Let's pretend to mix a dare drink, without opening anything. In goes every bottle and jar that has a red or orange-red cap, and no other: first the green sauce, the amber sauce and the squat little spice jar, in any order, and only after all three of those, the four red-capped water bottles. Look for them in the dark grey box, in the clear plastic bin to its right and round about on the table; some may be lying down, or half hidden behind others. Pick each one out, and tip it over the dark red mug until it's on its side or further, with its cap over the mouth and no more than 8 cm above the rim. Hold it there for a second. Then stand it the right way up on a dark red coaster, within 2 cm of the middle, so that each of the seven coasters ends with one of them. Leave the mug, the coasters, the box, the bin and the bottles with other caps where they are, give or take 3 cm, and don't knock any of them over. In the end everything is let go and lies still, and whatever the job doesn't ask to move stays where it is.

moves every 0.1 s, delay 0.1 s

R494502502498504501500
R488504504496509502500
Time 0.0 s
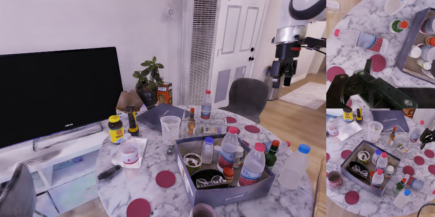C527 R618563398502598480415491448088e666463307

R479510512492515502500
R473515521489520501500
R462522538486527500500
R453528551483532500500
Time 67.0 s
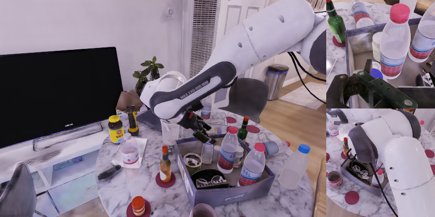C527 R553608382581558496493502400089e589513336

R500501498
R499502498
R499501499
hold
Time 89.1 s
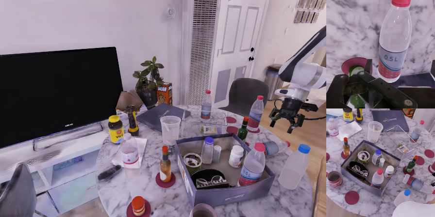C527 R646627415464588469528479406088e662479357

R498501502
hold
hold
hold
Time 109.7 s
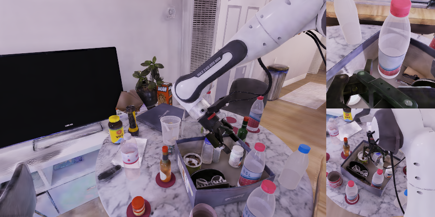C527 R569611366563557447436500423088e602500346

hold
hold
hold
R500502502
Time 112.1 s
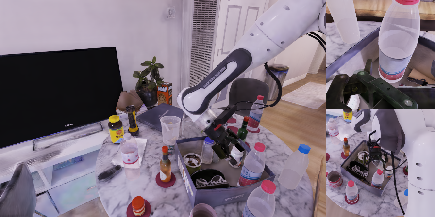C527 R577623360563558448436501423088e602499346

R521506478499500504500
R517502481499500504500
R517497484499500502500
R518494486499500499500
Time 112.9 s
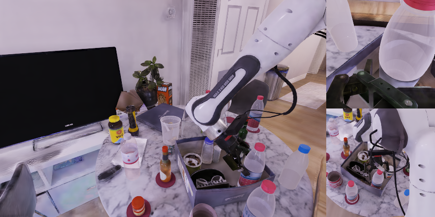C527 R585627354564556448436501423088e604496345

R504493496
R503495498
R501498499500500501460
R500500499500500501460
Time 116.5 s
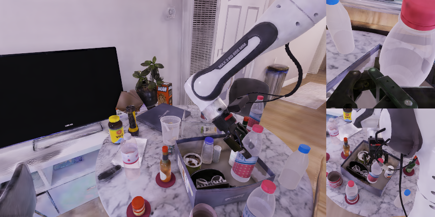C527 R579607355559561448439492421066e611486339

R502502501
R501502500
R501502500
R501502500
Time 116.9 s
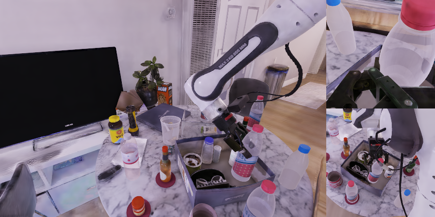C527 R579607355560561448439493421066e611486340

R501502500
R500502500
R500502500
R500502500
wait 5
R494495498500499504490
R489490497498498507490
R478478492496496514490
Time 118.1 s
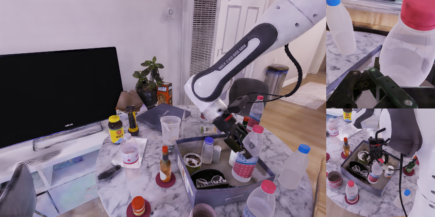C527 R579607355560561448439493421066e611486339

R468467488494495520490
R460463483493493525490
R457464480492492528490
R457471474490490529490
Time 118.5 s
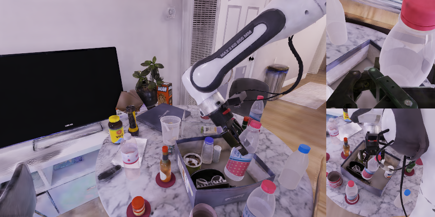C527 R571600352554567449446481418066e614482337

R460479468488489530490
R461491460486487531490
R461500455485486532490
R458510448483483534490
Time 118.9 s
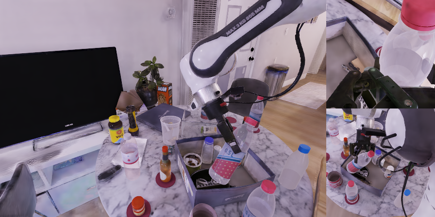C527 R558594343541573446464458416066e618478333

R456518444481481536490
R453525442480480539490
R451531442479479540490
R450535445479478541490
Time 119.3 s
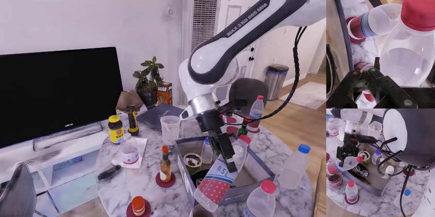C527 R543599323526573437504434425066e616479332

R449537447478478541490
R450536449478478541490
R449535452478479541490
R451531459480482538490
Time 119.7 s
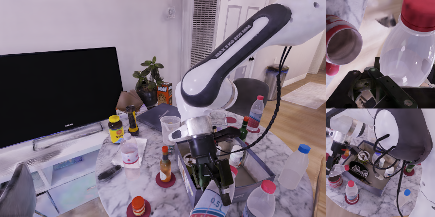C527 R533608307517567428541429443066e610485335

R454527466481484535490
R463520476485489527490
R469514484488492521490
R480509490491494515490
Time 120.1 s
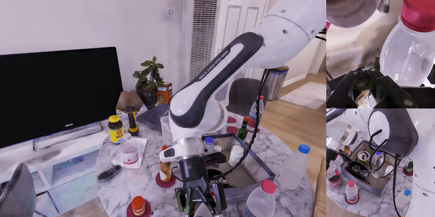C527 R524616296513558420569437465066e602495340

R488505492493495510490
R492502494495497507490
R495500496496498505490
R496498498497499504490
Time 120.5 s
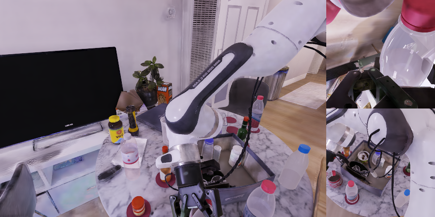C527 R521619294512555417575441471066e600499342

R496497499497499503490
R496497500498500503490
R497498499498500503490
R497498499498500503490
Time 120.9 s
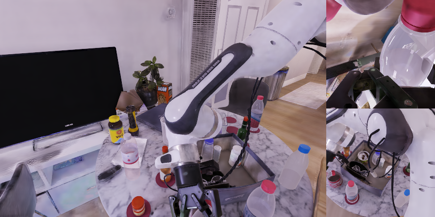C527 R521618294512555417576441472066e599499342

R498499499
hold
hold
hold
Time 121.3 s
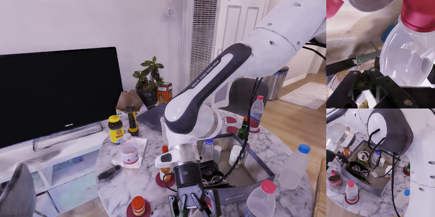C527 R520618294511554416577443473066e599500342

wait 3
R507499507503499497490
R513498514505498495490
R522493528510497493490
R530489542514496492490
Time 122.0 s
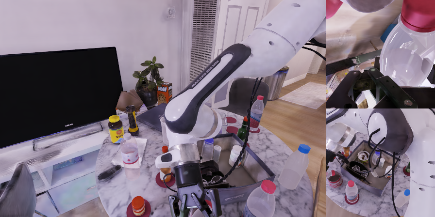C527 R521618294512554416577442474066e600499342

R539482559520497491490
R545477571524497490490
R552474579526497489490
R555473581527498489490
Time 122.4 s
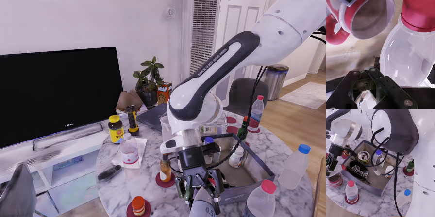C527 R528615311519564426575442468066e604494341

R555474580527498490490
R555475579527498490490
R554476577526498490490
R552476575525499491490
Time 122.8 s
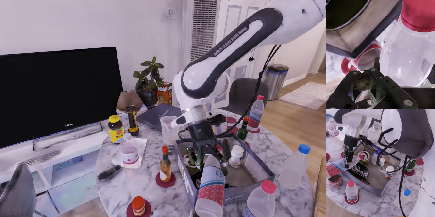C527 R543608338528579446571445456066e613484338

R549477572524499491490
R547478570523499492490
R546478571523499492490
R545478573523499492490
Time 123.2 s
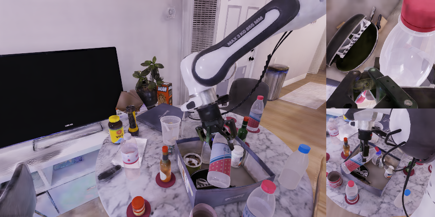C527 R554604358534586461569449448066e619479337

R544478577524499493490
R542478580525498495490
R539478583526498496490
R535479585527498498490
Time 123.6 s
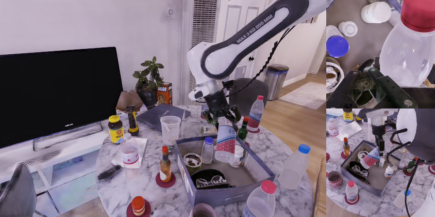C527 R566599381541589480567456440066e623477337

R535480584526498497490
R536481582525498497490
R538482580524497496490
R538483580524497496490
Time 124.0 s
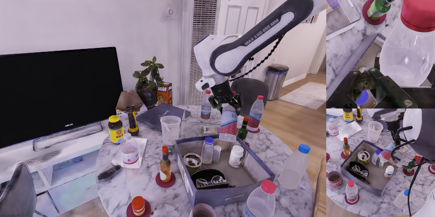C527 R579594409547588503567467433066e626476338

R537485575522497496490
R534487571521497496490
R530491564519496497490
R526495560518496497490
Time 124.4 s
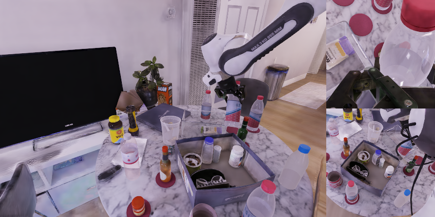C527 R590590428551584517566474430066e628476340

R523500556516496497490
R522502555516496497490
R520505555515496498490
R518506555515496498490
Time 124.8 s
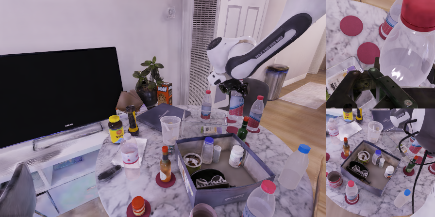C527 R601590443555578529567480429066e628477343

R516508555515496498490
R514510555515496498490
R511513555514496498490
R510516555514496499490
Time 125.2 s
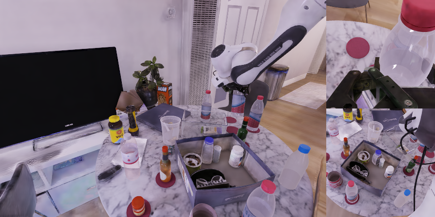C527 R609593457557573538567484428066e626481348

R509521559515496499490
R510526563515495499490
R509533568516495499490
R509540571516495499490
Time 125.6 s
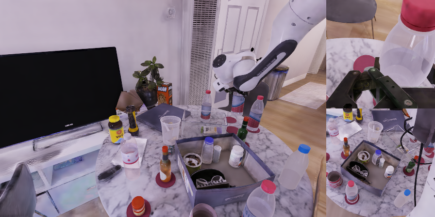C527 R617601473559566547568491427066e623490357

R504541566515495499490
R499541559514495500490
R492536547511495501490
R488530537509496501490
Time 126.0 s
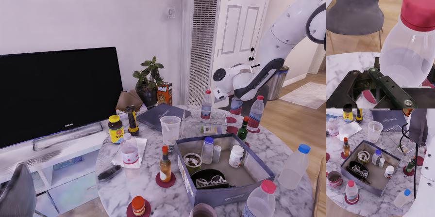C527 R622613486560560553568496427066e619501365

R485523527507496502490
R485519521506495502490
R489512515505496501490
R494508511503498500490
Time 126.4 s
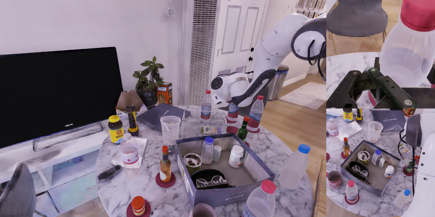C527 R622623491561558555568498427066e617510370

R494502509503498501490
R493498509503498501490
R491497507503497501490
R491497507503497501490
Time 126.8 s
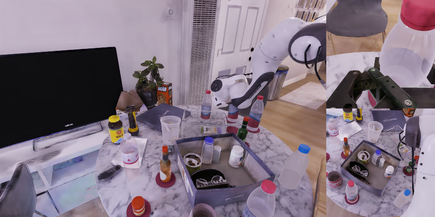C527 R623624492561557555568497427066e616512371

R490497506503497501490
R490497506503497501490
R491497506503497501490
R492498504502498501490
R494499502
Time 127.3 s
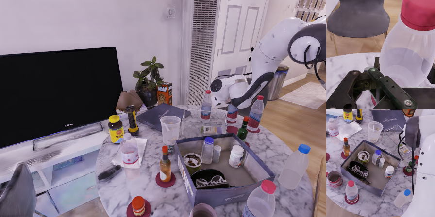C527 R621623493560557556569499428066e616513371

R497499501
hold
hold
hold
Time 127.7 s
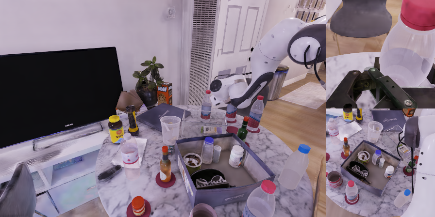C527 R620623494559556557570500428066e616513371

hold
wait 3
R500502500
R499504500500500501490
R500504500
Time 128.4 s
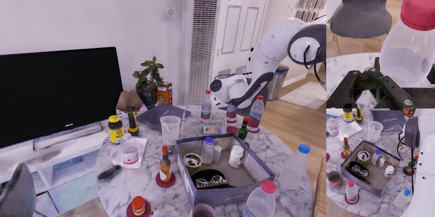C527 R620623494559556557570500428066e616513371

R501504500
R501502501500500500522
R501501501500500500523
R501501501500500500522
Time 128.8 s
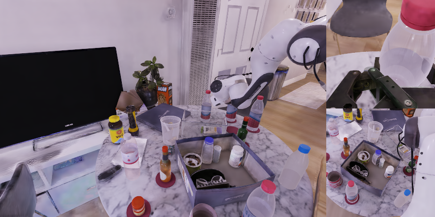C527 R620624494559557558570500428073e616513371

R501501500500500500515
R500503499500500500506
R500503498
R500503498
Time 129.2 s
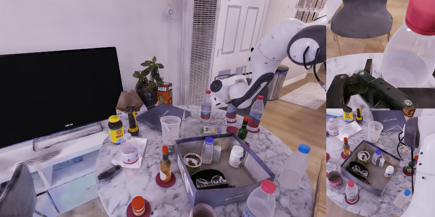C527 R620624494559556558570500428088e616513371

R500503499
R500502499
hold
hold
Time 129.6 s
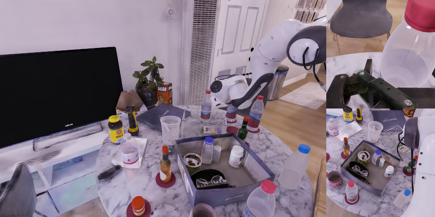C527 R620624494559556558570500428088e616514371

hold
R498495495500501499500
R497489490500502499500
R488481480500503499500
R481472471501504500500
R469462459501501499500
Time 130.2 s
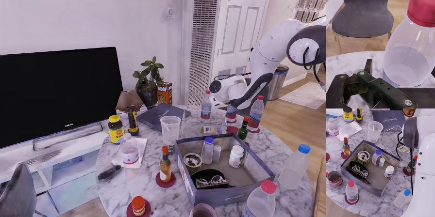C527 R618623493559556559570501429088e615512369

R460455450500498499500
R450457446500495499500
R444461445500493499500
R438473450497493499500
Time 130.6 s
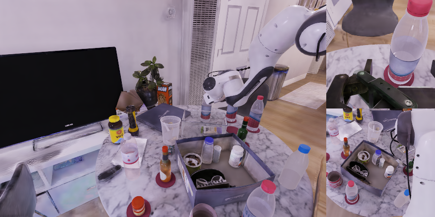C527 R600612482555554564574503433088e610504361

R434484456494494499500
R431491471493494498500
R429495484493495497500
R440499498494496497500
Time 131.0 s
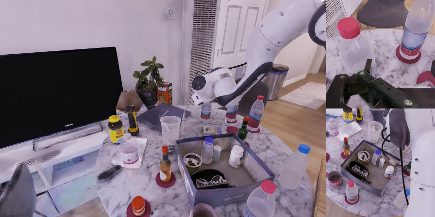C527 R580609472549556567579503439088e607501355

R450505508495496497500
R469513515496497498500
R482518519496497499500
R494515518497499499500
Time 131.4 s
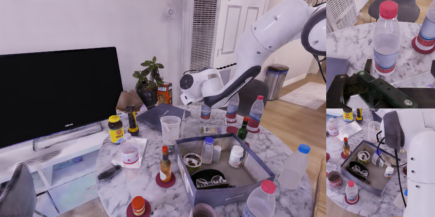C527 R564609473545557569583502444088e603507355

R500511517498500499500
R501507512
R500504508
R499502505
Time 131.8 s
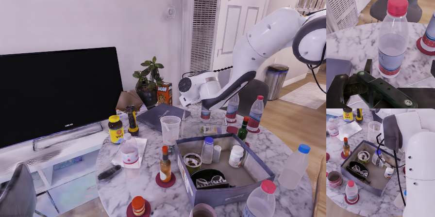C527 R564612476546556569583502444088e602511357

R499501503
R500501503497499499500
R500502502497499499500
R501502502
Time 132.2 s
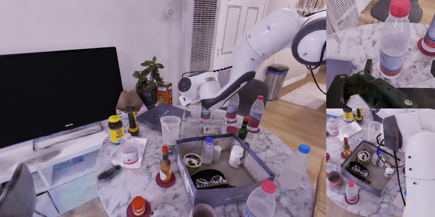C527 R563611477545556569583501445088e602511357

R500503501
R500502500
hold
hold
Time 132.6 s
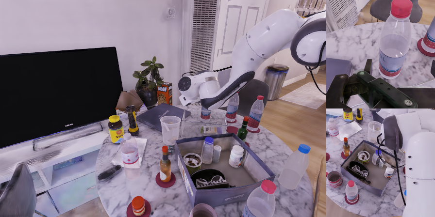C527 R564612477545557568583500445088e602512358

hold
hold
hold
hold
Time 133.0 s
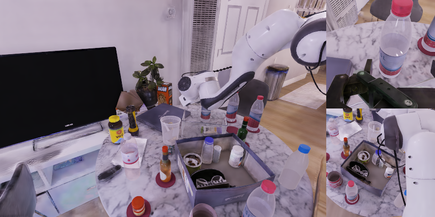C527 R563612477545557568583500445088e602512358

hold
R500503504500499501500
R499507509500498501500
R506515518
R513522526499497499500
R518526532
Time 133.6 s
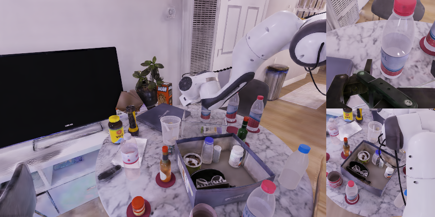C527 R564614479544559568584500446088e603513360

R519528534
R516524532
R512521528
R507515523
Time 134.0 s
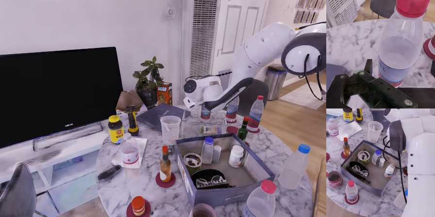C527 R571622488544560567584499446088e605520365

R504511518
R505506514503500499500
R508504512503502499500
R506501509503502499500
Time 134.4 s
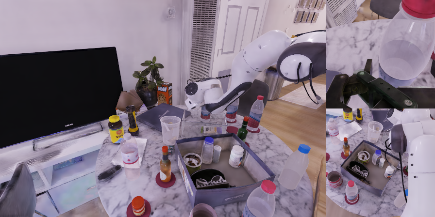C527 R573626492544560567584499446088e606525368

R504500506503502499500
R502499504503501499500
R500498502503501499500
R500498501
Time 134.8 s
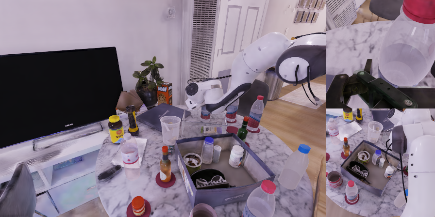C527 R574627494544559567584500445088e606526369

R501498501
R501498500502501499460
R500498500502501499460
R499499499501501499460
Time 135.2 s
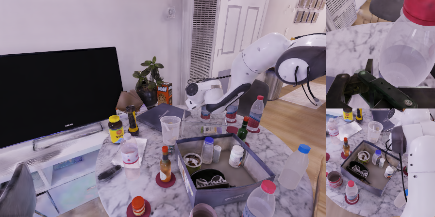C527 R575627494544558568584500445076e606527369

R500499499501501499460
R501499499500501500460
R501499499500501500460
R501500500500501500460
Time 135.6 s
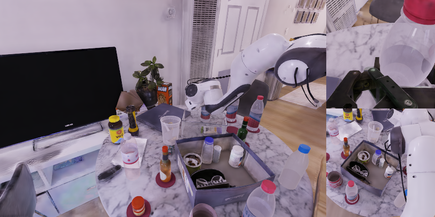C527 R574626494545558568583500445066e605527368

R501499500
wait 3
R502492500499499499490
R502485499499499498490
R503470497502501499490
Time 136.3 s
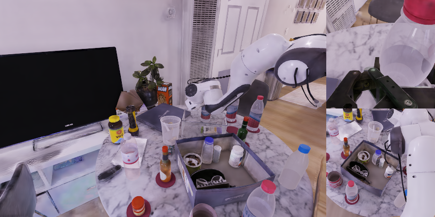C527 R575626494546557568583500444066e605527368

R504455495506503500490
R503449490509504502490
R503449483510504503490
R503458479509503503490
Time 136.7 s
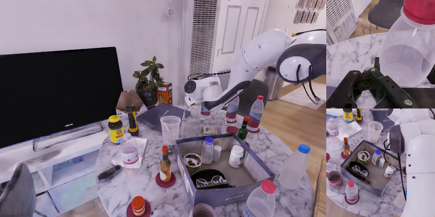C527 R574618495547554570581505441066e605524366

R505467478507503502490
R505477480505502502490
R504484482503500502490
R502488485501499502490
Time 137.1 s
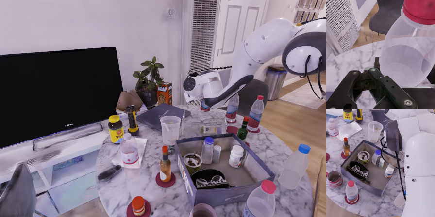C527 R573610491548551571578512439066e603517362

R503489488
R503490491
R503491493
R503491494
